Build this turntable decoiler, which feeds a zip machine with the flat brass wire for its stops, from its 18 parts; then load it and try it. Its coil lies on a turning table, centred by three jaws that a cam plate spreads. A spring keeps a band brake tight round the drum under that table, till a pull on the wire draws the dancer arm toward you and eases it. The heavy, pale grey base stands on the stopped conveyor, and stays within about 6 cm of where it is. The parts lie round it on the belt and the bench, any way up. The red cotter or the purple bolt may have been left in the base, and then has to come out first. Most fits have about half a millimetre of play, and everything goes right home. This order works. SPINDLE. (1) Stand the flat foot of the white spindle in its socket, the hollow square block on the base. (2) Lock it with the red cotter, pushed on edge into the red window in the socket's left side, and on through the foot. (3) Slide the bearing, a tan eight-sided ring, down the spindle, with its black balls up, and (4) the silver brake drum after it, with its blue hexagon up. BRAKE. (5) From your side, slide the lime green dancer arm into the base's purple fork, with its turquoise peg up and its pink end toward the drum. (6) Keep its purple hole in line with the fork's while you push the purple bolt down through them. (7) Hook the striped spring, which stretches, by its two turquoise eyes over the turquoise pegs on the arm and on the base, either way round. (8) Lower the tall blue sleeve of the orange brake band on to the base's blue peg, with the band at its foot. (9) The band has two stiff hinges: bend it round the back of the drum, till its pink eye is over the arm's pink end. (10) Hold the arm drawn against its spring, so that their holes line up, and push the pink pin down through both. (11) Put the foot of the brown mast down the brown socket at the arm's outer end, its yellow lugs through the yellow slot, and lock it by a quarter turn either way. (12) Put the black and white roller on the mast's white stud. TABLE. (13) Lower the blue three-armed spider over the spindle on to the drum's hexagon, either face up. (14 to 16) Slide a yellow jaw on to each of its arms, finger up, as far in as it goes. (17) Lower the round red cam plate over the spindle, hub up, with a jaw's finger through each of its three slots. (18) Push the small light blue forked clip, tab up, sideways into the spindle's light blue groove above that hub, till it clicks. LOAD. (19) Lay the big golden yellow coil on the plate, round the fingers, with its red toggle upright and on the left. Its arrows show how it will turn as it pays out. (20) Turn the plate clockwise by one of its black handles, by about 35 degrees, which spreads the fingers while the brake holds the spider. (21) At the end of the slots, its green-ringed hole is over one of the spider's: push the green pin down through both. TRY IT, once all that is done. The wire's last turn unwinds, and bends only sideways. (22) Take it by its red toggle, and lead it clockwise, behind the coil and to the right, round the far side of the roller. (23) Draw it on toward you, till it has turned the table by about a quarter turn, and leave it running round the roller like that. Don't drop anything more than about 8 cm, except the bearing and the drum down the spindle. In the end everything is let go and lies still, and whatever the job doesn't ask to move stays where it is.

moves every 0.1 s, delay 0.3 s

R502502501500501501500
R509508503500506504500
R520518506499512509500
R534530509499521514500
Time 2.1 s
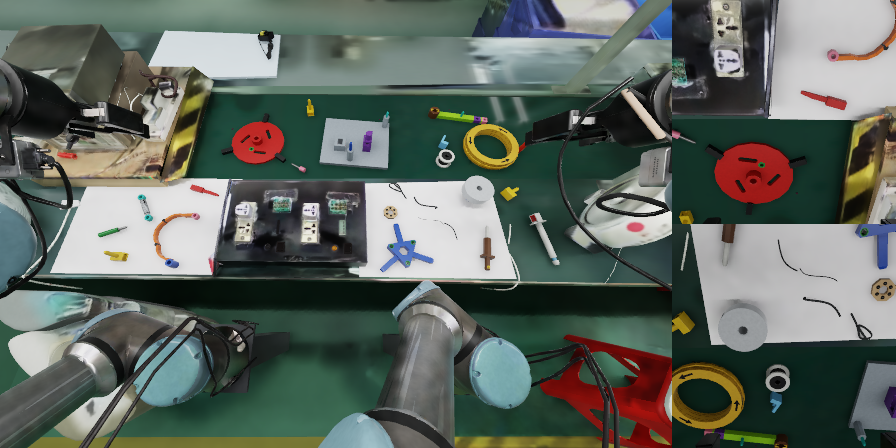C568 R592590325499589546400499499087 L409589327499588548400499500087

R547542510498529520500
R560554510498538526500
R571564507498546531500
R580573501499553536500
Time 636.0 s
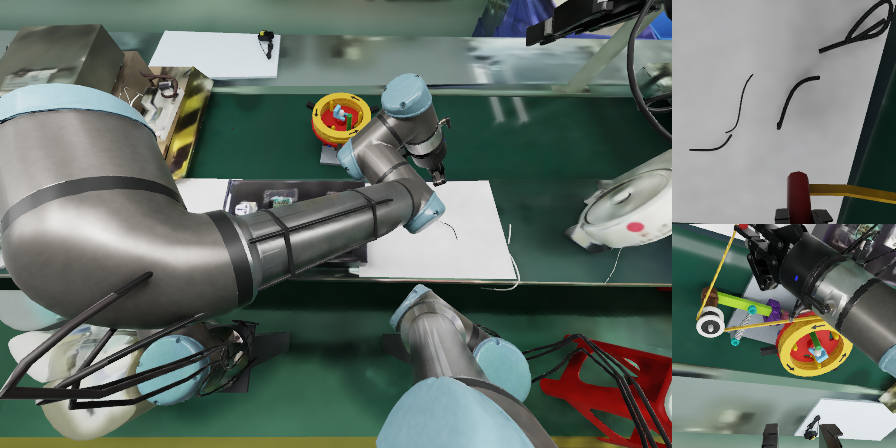C568 R569560344460575553411480460026 L571649343553585504491501600015

hold
hold
hold
hold
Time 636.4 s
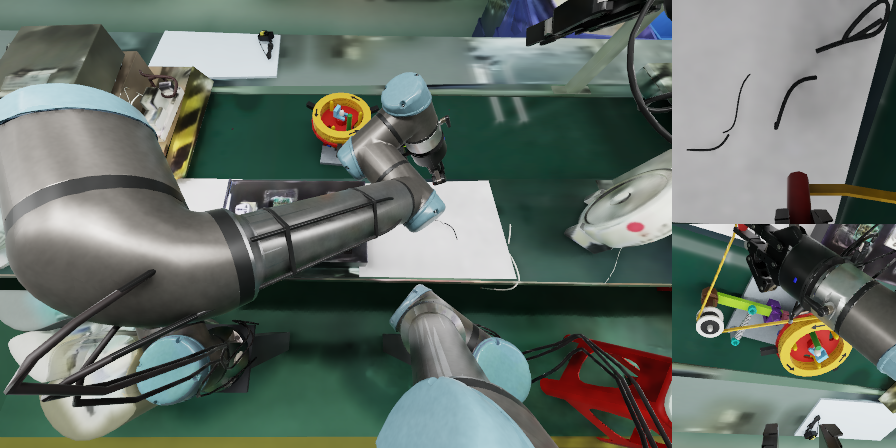C568 R569560344460575553411480460026 L571649344553585504491501600015

hold
L500499500500500500523
L500499500500500500523
L500499500500500500523
L500499500500500500523
L500499500500500500521
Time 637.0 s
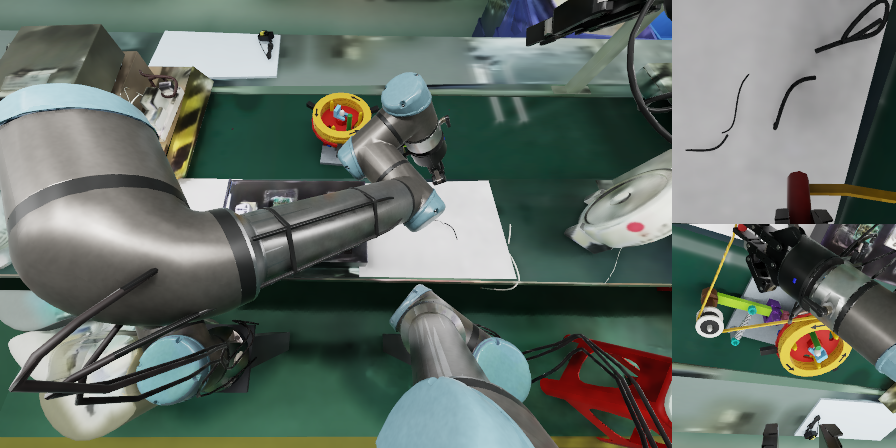C568 R569560344460575553411480460026 L571649344553585504491501600015

L500499500500500500507
hold
hold
hold
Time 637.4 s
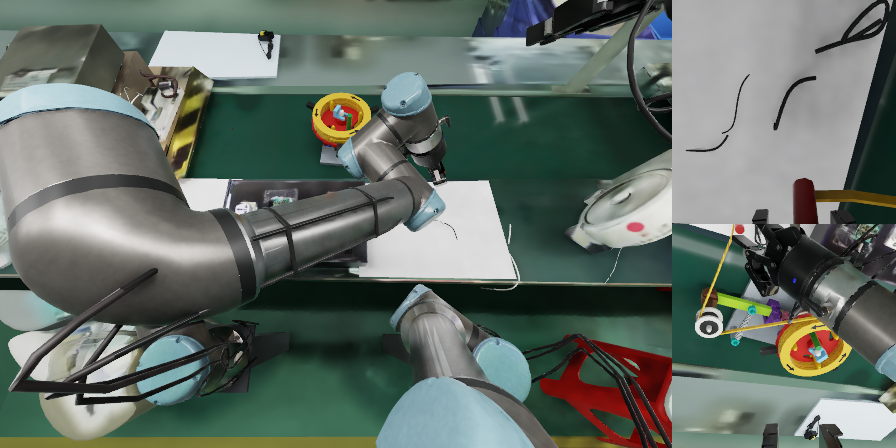C568 R569560344460575553411480460026 L571649344553585504491501600038

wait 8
L497496500
L494490500
L491486499
L491486499
L489485499
L488484499
L487483499
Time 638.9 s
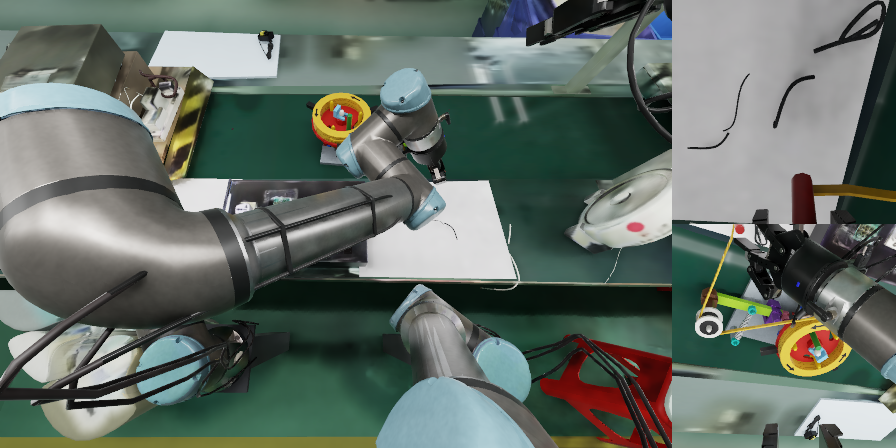C568 R569560344460575553411480460026 L570646344553585504491501600038

L487482499
L489485499
L489485499
L488484498
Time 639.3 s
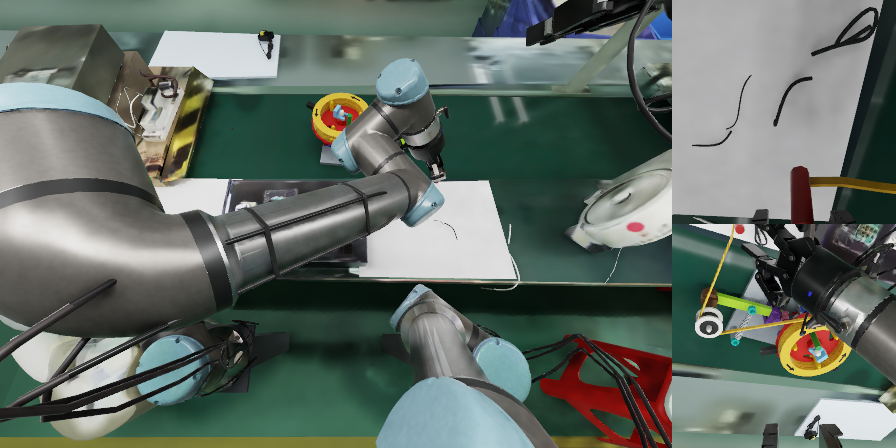C568 R569560344460575553411480460026 L568642344553585504491501600038

L489486498
L492490499
L494494499
L497498499
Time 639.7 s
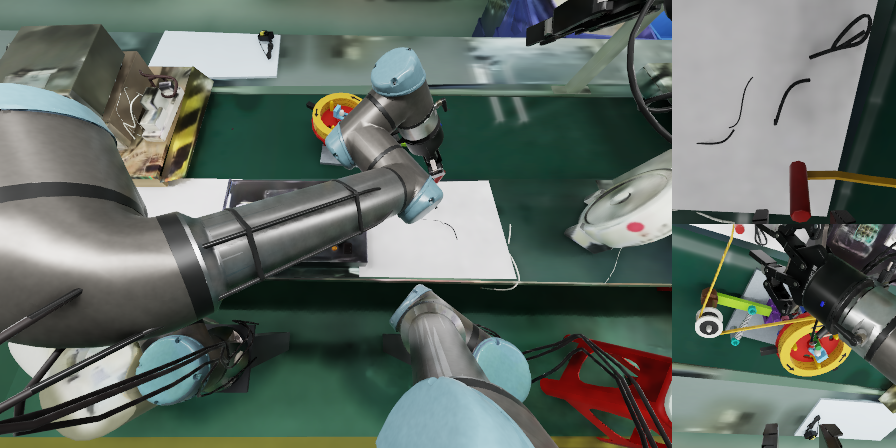C568 R569560344460575553411480460026 L565638344553585504491501600038

L498500500
hold
hold
hold
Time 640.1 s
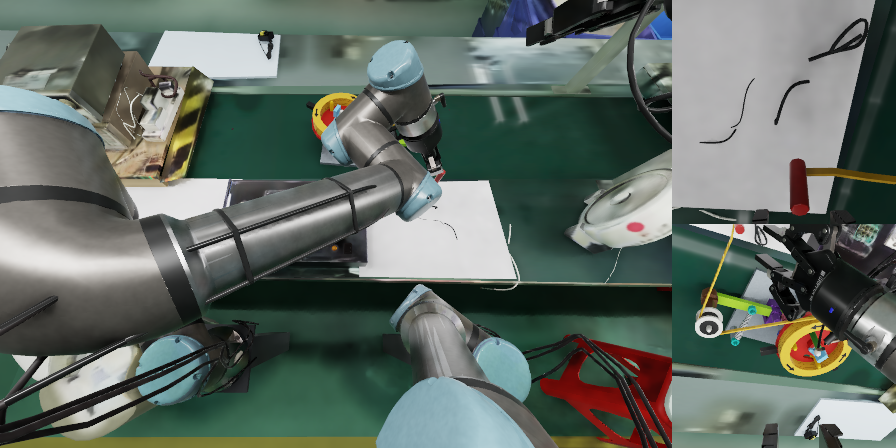C568 R569560344460575553411480460026 L564636344553585504491501600038

hold
hold
hold
hold
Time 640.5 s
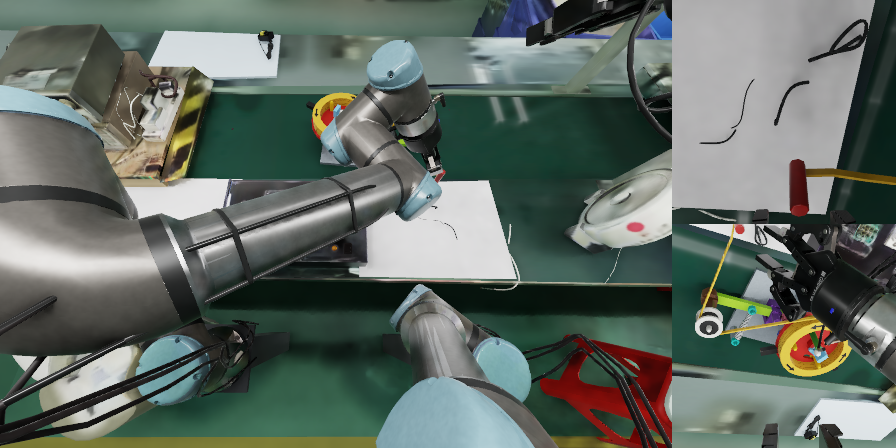C568 R569560344460575553411480460026 L564636344553585504491501600038

hold
hold
hold
hold
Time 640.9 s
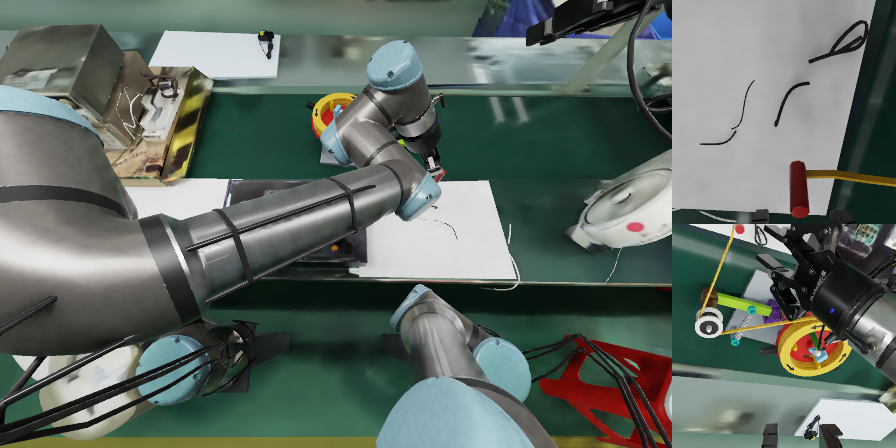C568 R569560344460575553411480460026 L564636344553585504491501600038

hold
hold
